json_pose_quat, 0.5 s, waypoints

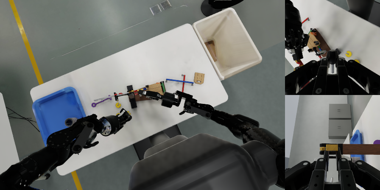R 333 23 204, 58 82 1, 1 1 -100, 15. L 232 124 221, 1 -51 -86, -57 70 -42, 15. Camera 235 51 926, 11 -4 -99, -33 -94 0
{"right": {"position": [0.333, 0.023, 0.204], "rotation": [0.678, -0.670, 0.213, -0.215], "gripper": 0.015}, "left": {"position": [0.232, 0.124, 0.221], "rotation": [0.077, 0.291, -0.920, 0.251], "gripper": 0.015}}

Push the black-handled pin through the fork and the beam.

{"right": {"gripper": 0.000}, "left": {"position": [0.247, 0.092, 0.232], "rotation": [0.080, 0.035, -0.962, 0.258], "gripper": 0.000}}
